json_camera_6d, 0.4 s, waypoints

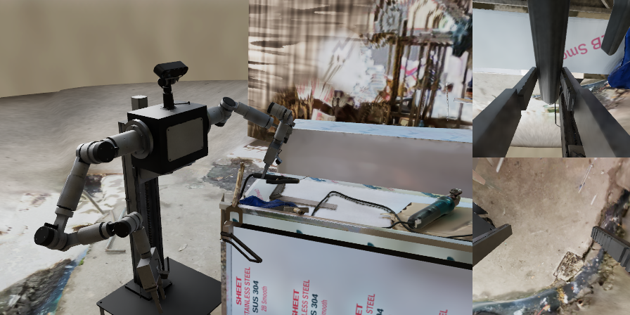R -258 501 1438, 27 95 15, 6 14 -99, 92. L 128 81 1929, -31 86 41, -29 33 -90, 26. Base. Camera 819, 0 -94 -34
{"right": {"position": [-0.258, 0.501, 1.438], "rotation": [0.962, -0.273, 0.016, 0.056, 0.138, -0.989], "gripper": 0.092}, "left": {"position": [0.128, 0.081, 1.929], "rotation": [0.907, 0.397, -0.143, -0.286, 0.329, -0.900], "gripper": 0.026}, "base": [0.000, 0.000, 0.000]}

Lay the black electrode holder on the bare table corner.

{"right": {"position": [-0.258, 0.501, 1.438], "rotation": [0.962, -0.273, 0.016, 0.056, 0.138, -0.989], "gripper": 0.092}, "left": {"position": [0.173, 0.033, 2.064], "rotation": [0.905, 0.396, -0.157, -0.299, 0.326, -0.897], "gripper": 0.000}, "base": [0.000, 0.000, 0.000]}
